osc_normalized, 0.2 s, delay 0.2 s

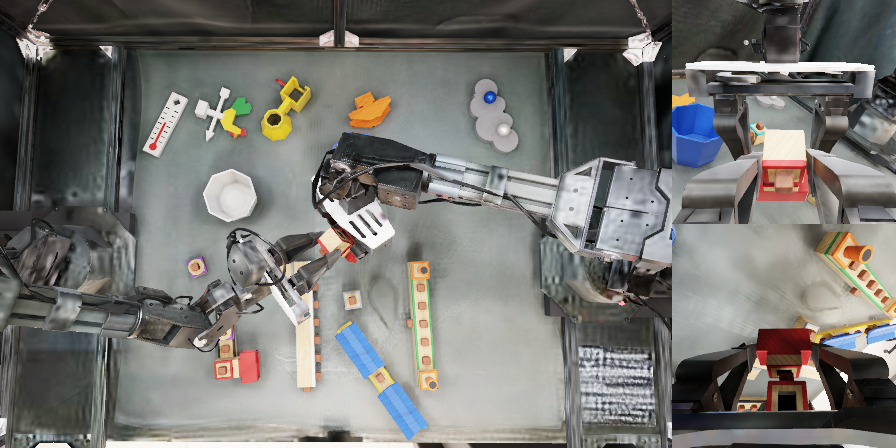R 37 -16 122, -40 -6 -91, -73 -58 36, 52. L 27 19 165, 54 -82 -19, -73 -57 38, 30. Camera -8 10 864, 10 -1 -100, 1 -100 1

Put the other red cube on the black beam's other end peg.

[0.000, 0.012, 0.016, 0.000, 0.000, 0.000, -0.23, 0.000, 0.000, 0.000, 0.003, 0.006, -0.001, 0.43]
